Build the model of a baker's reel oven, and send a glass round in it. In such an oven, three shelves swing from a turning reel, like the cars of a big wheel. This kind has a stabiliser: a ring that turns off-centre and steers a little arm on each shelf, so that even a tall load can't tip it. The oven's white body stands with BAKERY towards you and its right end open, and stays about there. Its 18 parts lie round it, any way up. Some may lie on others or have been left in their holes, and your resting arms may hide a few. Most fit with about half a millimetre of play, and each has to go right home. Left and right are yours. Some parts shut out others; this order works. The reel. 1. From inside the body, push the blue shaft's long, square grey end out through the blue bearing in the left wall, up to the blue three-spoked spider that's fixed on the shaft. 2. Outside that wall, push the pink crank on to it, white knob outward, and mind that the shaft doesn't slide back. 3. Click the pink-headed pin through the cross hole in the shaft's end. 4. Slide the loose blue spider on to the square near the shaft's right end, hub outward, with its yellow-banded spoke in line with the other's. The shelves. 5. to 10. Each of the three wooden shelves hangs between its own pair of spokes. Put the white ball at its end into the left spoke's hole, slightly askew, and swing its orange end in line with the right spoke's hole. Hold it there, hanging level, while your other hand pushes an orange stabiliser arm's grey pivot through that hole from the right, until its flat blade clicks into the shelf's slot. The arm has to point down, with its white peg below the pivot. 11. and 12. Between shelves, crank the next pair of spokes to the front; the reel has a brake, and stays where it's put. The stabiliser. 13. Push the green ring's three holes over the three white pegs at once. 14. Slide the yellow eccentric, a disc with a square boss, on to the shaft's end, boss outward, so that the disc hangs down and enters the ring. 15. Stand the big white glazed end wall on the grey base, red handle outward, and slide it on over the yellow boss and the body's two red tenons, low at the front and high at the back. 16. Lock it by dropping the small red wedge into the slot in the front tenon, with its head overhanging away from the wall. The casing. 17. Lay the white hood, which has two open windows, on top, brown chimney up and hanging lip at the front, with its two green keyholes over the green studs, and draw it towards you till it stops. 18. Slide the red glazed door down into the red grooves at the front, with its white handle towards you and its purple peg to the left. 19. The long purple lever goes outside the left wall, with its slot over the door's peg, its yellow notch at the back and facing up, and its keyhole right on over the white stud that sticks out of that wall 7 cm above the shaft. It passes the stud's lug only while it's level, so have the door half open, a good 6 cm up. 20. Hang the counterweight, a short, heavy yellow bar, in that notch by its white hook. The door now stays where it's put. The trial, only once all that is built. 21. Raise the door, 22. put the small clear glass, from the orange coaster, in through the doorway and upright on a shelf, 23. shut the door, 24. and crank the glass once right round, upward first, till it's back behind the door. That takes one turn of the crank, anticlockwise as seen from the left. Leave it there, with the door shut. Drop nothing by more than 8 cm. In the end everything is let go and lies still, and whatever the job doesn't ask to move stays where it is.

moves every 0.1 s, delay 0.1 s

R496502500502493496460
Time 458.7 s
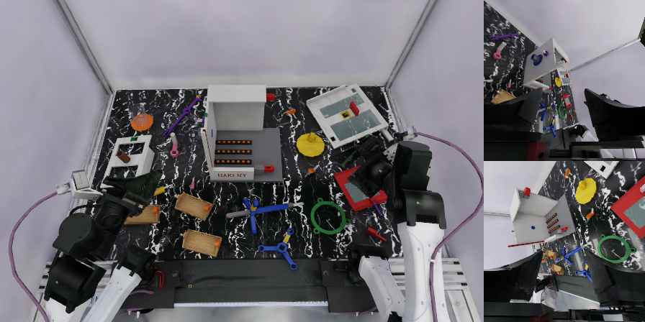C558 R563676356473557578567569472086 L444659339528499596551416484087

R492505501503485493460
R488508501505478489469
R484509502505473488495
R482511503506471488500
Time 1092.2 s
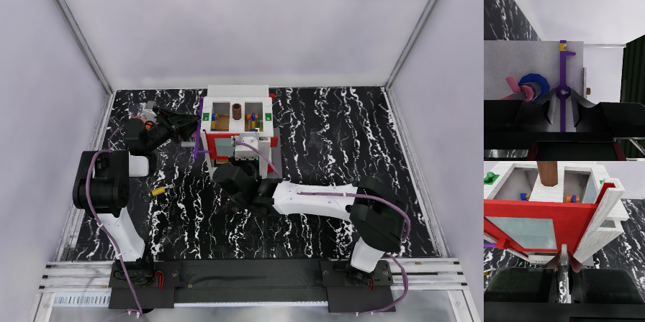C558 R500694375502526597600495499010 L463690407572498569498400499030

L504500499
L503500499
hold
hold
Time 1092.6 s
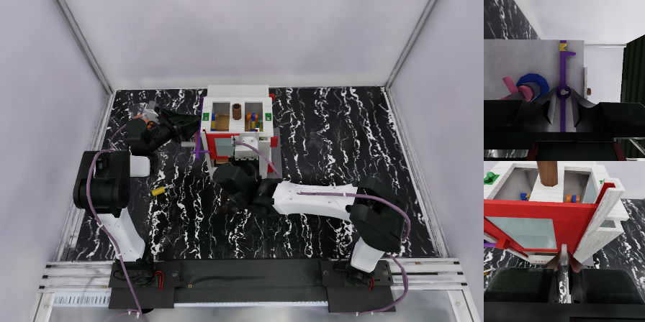C558 R500694375502526597600495499010 L464690406572498570498400499030

hold
L504500497500503501490
L507500496500505500490
L507500496500505500490
L506500497500504500490
L506500497500504500490
L506500497500504500490
L506500497500504500490
L506500497500504500490
L506500497500504500490
L505500497500504500490
L505500497500504500490
L505500497500504500490
L505500497500504500490
L505500497500504500490
L505500498500503500490
L505500498500503500490
L504500498500503500490
L504500498501503500490
L505500498500503500490
L504500498500503500490
L502500499500502500490
L500501500500500500490
L500501500500500500524
L500501500500500500524
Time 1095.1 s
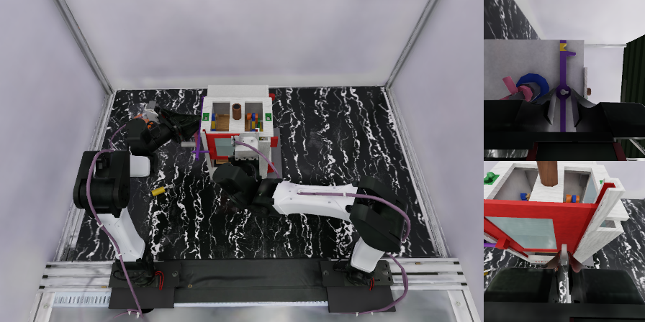C558 R500694375502526597600495499010 L464690406572498569498400499030

L500501500500500500523
L493500505500496500500
L487500510500493500500
L487500510500493500500
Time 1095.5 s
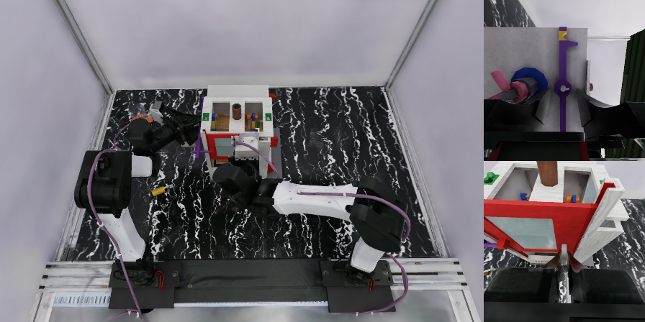C558 R500694375502526597600495499010 L468690404576498564498400499053

L488500509500494500500
L490500508500494500500
L491500507500495500500
L494500506500496500500
L497500504
L499501502
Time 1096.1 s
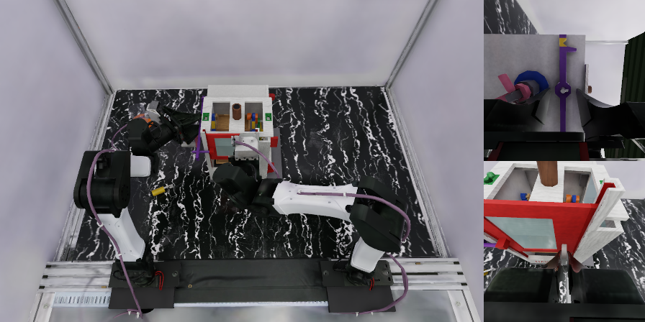C558 R500694375502526597600495499010 L465690405574498567498400499053

hold
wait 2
L498500492500503500500
L495498485501505500500
L486501477501505501500
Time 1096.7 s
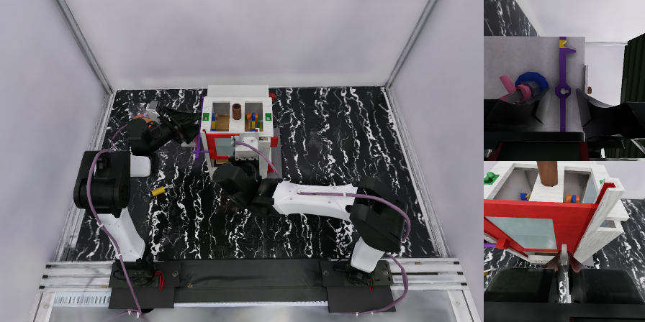C558 R500694375502526597600495499010 L465690406573498568498400499053

L481503469501504502500
L474511470500500506482
L471515475502495510482
L480511483502496509487
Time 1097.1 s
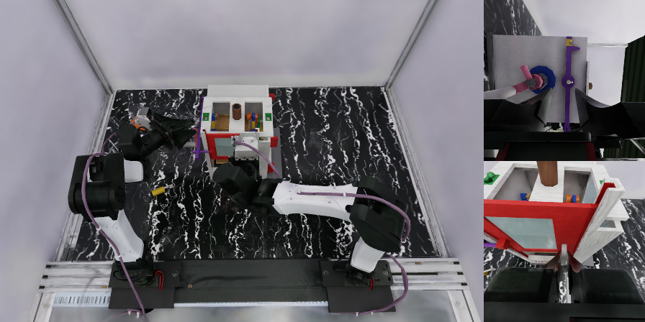C558 R500694375502526597600495499010 L457692402572500570500400500042

L484521492500494513500
L486529500498493517500
L483535504497490521500
L478536507497488524500
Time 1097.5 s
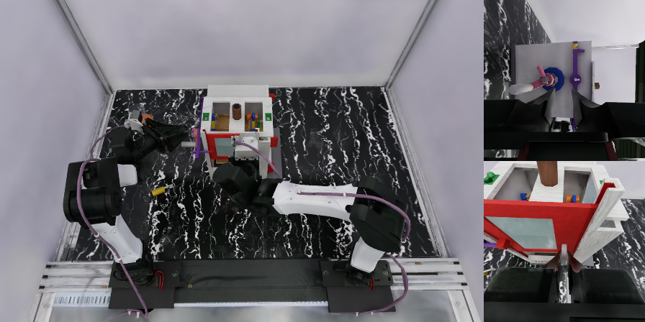C558 R500694375502526597600495499010 L451697401566508574513401499035

L476533507498489526500
L476530505498491528500
L475526503499494529500
L474524501498495529500
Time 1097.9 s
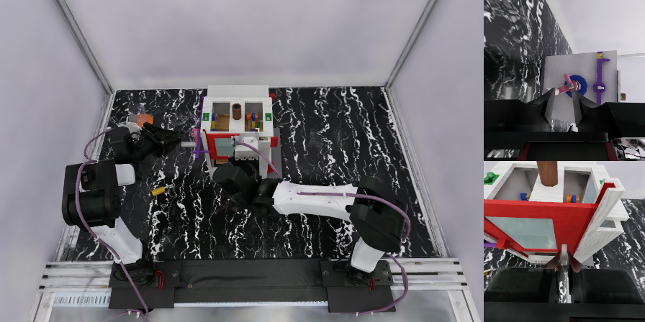C558 R500694375502526597600495499010 L444708404554525580535407505035

L474524497497497529500
L474525494496498529500
L474524490495500529500
L474522487494502529500
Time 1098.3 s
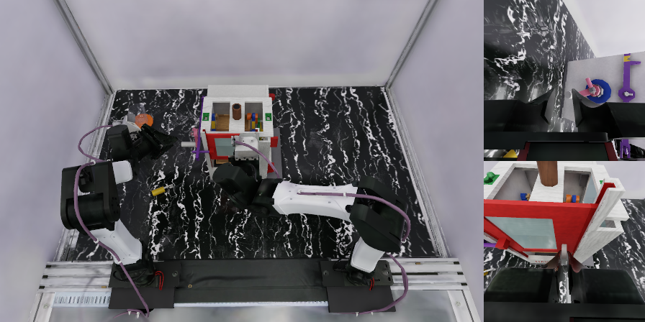C558 R500694375502526597600495499010 L436716404542541581559420510035

L473519484493503529500
L473517482493505528500
L474516479492506527500
L475516477491507527500
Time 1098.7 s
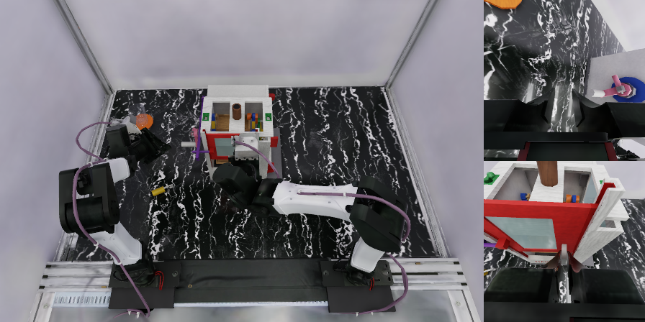C558 R500694375502526597600495499010 L428723401531556577578439513035

L476514474490509526500
L477512473490510526500
L477509471489511525500
L477507470489512524500
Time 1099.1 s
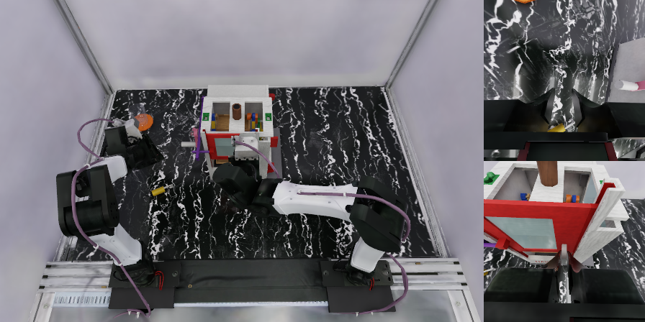C558 R500694375502526597600495499010 L421728395521570569592461511035

L479506469488513523500
L479504468487514522500
L481503467487515521500
L482501466486516520500
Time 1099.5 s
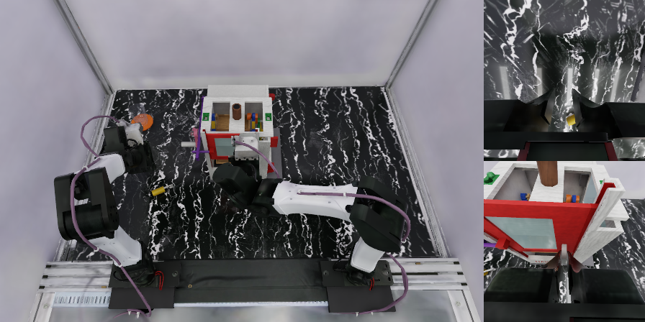C558 R500694375502526597600495499010 L415731387512580558599483502035

L483500465486516519500
L484498464486517518500
L485497465486518517500
L486495465486518517500
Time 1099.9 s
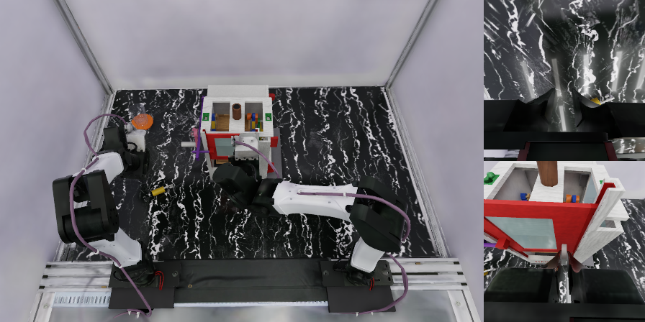C558 R500694375502526597600495499010 L410732379505589546599501488035

L487494467486519516500
L489494467486520515500
L493493469486521513500
L495493471487521512500
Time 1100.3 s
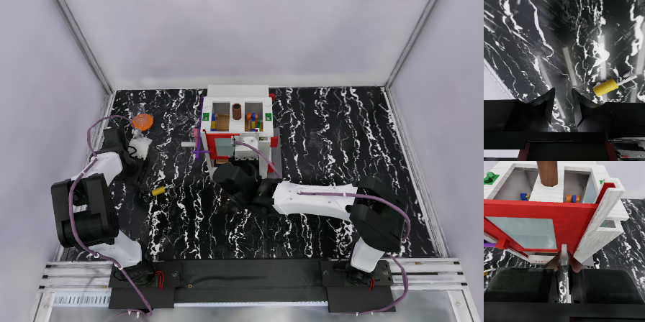C558 R500694375502526597600495499010 L405731372498594535594514470035

L500493475488522511500
L504494477490522511500
L511495479490524510500
L515497479491524509500
